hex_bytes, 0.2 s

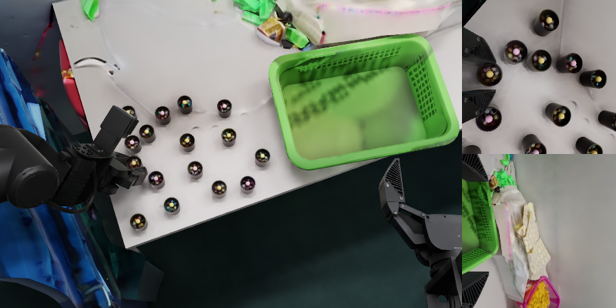R 290 664 217, 7 29 96, 100 -1 -7, 108. L -203 984 296, 23 91 33, 82 0 -57, 37. Camera 1015, 0 95 31, 100 0 0

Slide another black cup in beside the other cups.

80080080080080080000084886368680A81B7FBA65
